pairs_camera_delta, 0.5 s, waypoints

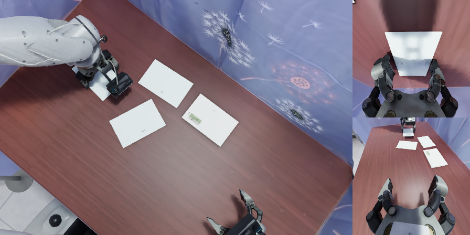R 120 219 826, -60 -65 47, 77 -62 14, 100. L -234 -131 992, 1 19 98, -71 69 -13, 95. Camera 956, 1 -19 -98

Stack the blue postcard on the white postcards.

R: position x=+0 y=+0 z=+0 rotation rx=+0.0 ry=+0.1 rz=+0.0 grip=-1 | L: position x=+0 y=-1 z=-1 rotation rx=+0.1 ry=-0.2 rz=+0.2 grip=-19
